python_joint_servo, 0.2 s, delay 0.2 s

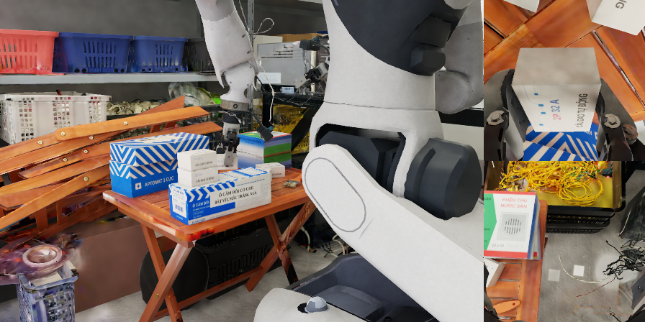R joints -99 -79 95 -126 -78 -4 65, 461 -256 268, 81 9 -57, 11 -99 1, 126. L joints 9 -86 46 -68 40 -36 -31, 419 108 72, 7 12 -99, -86 51 0, 58. Camera -499 786 334, 76 -61 -22, -62 -78 0
right.servo_j([-1.726, -1.371, 1.659, -2.201, -1.357, -0.065, 1.128])
right.gripper.move(0.126)
left.servo_j([0.150, -1.510, 0.808, -1.188, 0.705, -0.624, -0.534])
left.gripper.move(0.058)

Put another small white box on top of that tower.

left.servo_j([-0.072, -1.314, 0.893, -1.621, 0.984, -0.585, -0.435])
left.gripper.move(0.040)
